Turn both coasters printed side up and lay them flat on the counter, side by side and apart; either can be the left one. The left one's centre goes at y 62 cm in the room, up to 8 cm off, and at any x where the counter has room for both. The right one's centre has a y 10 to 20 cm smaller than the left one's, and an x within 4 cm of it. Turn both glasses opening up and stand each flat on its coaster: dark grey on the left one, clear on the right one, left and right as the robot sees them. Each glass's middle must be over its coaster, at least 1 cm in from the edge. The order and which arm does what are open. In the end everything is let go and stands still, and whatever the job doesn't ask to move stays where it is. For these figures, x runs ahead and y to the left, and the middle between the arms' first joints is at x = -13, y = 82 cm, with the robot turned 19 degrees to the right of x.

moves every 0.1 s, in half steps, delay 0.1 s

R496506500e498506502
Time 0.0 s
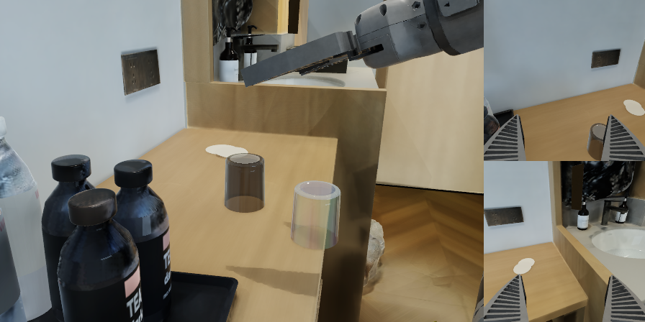C519 R586517485426537556561502579119e705465377 L514517378424538553557501582119e646461286

R486520499500498500500e494522508
R472542499498494502500e485544515
R454562498498490502500e475566525
R436574499498490502500e463584535
R418582501498488502500e452594544
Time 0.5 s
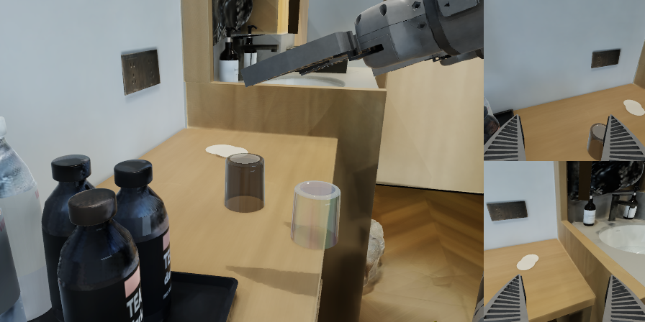C519 R578529485423537551557504582119e700477383 L514517378424538553557501582119e646461286

R400586506498484502500e438602556
R385584511498482502500e425606565
R373576515500482502500e415600573
R365568521500480500500e407590578
R365558525502480500500e401580582
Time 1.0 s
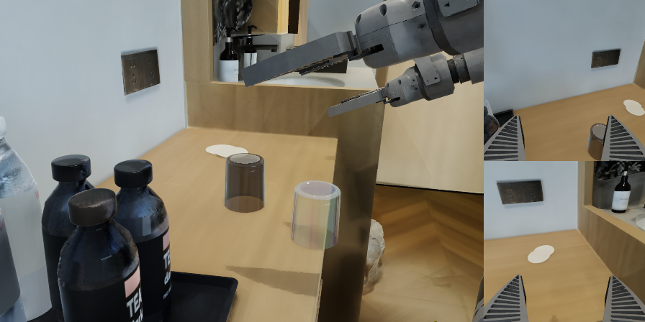C519 R551552487416538538543506590119e683499397 L514517378424538553557501582119e646461286

R367544531504482500500e399566584
R373532533504484498500e401550582
R383520535504486498500e405538578
R398510536504488498500e415526571
R419504531504490496500e430516557
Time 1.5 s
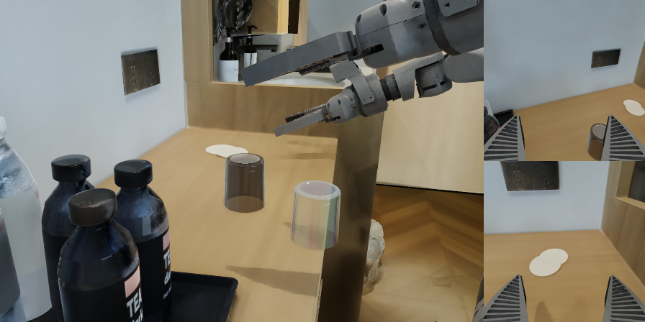C519 R522561494412539527531503595119e662511415 L514517378424538553557501582119e646461286

R439500526504492496500e446508544
R461498514e467504527
R484500505e486502511
R496502500
hold
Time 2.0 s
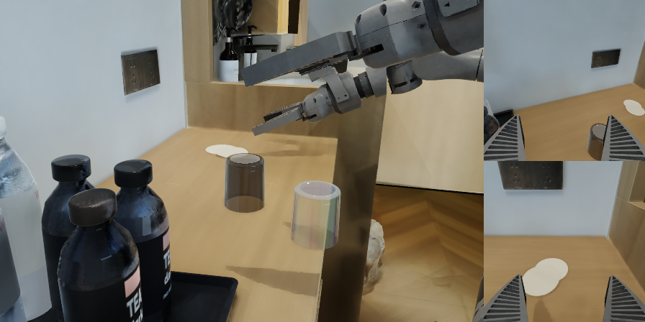C519 R514561497412540525528501596119e652513422 L514517378424538553557501582119e646461286

hold
hold
R480510505500498500460
R462518508500498500460
R449516512500500502460
R447514514500502502460
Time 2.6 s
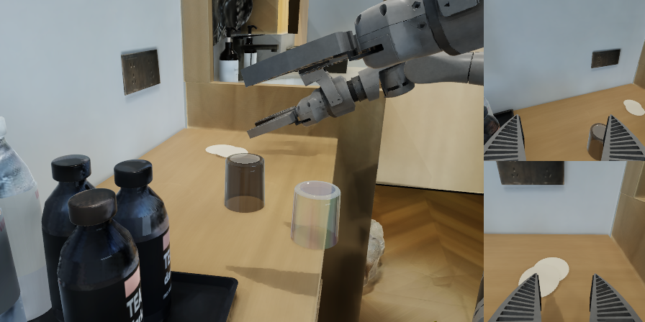C519 R508565498412540524527502596066e647513425 L514517378424538553557501582119e646461286

R447512514500500502467
R447512514502500500490
R449514514
R451514512
R464518511
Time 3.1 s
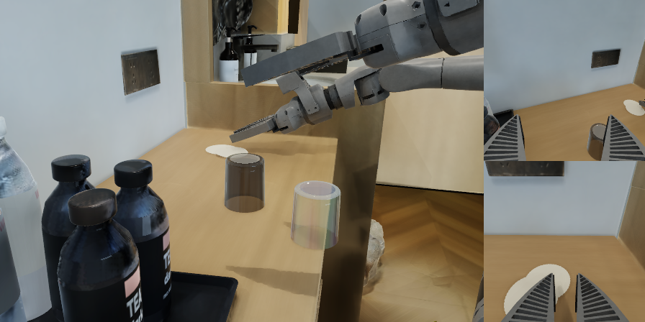C519 R498570501412541525527501596031e637512429 L514517378424538553557501582119e646461286

R472520509
R484514505
R492508502
R500508500498500500469
R502508498498500500469
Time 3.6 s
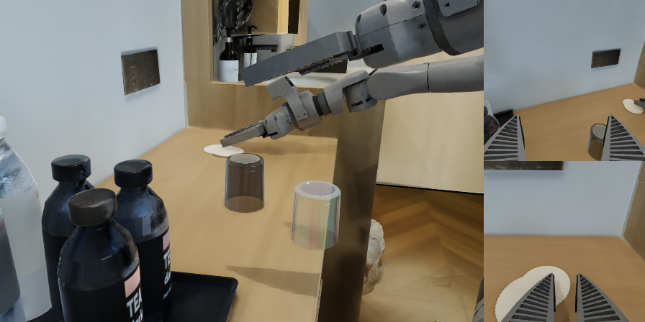C519 R493572502411539525527501596014e632510432 L514517378424538553557501582119e646461286

R504508500498500500487
R502506500500500500492
R502506500500500500492
R502506500498500500492
R519476515502500498492
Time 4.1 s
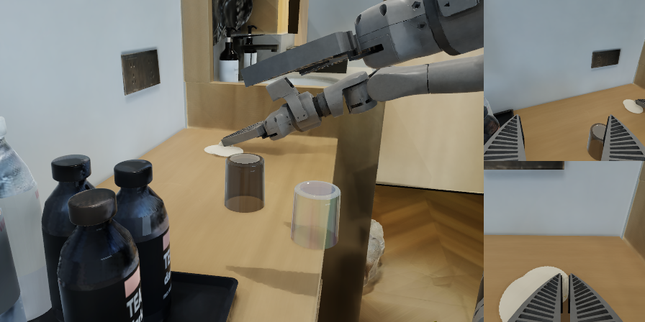C519 R493573502411539524527501596009e632511432 L514517378424538553557501582119e646461286

R537448529
R557428518516494499492
R568426497528488497492
R575428481534484495492
R575430477534484495492
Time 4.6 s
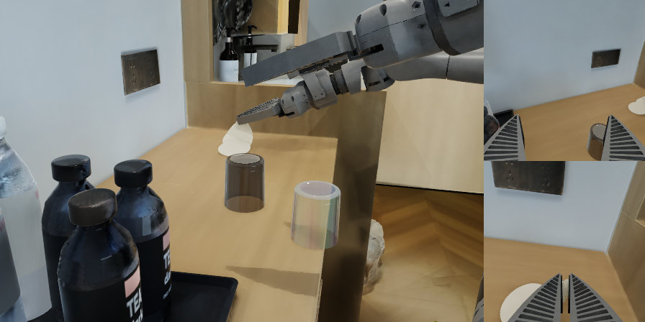C519 R504557505411537525522487597009e644513431 L514517378424538553557501582119e646461286

R547462484518490497492
R518494491504496498492
R504504498
hold
R502498500542482490492
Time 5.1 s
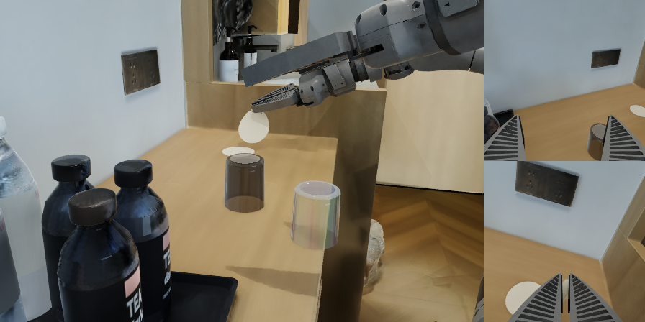C519 R511551502410536524516476596009e657513434 L514517378424538553557501582119e646461286

R502498500585464479492
R502500502599456474492
R502498506601456474492
R507496486575468487492
R514498463546478498492
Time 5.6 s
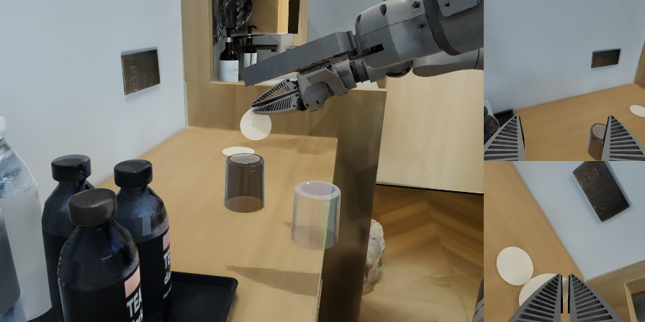C519 R512552501409535522480416551009e667510446 L514517378424538553557501582119e646461286

R516506443536482499492
R516508439534482499492
R516508441534482501492
R516508441534482501493
R516510441534482499493
